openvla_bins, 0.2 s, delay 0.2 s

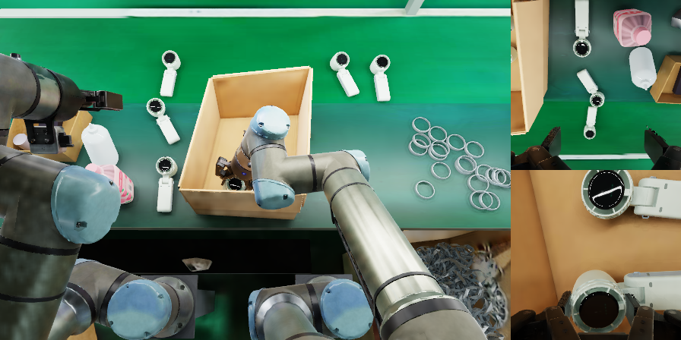R -60 43 868, -29 44 85, 92 38 12, 60. L -318 -128 606, -3 -11 99, -100 1 -3, 87. Camera 920, 0 -38 -93

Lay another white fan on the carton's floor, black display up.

128 128 128 128 129 128 58 128 128 128 128 128 128 254
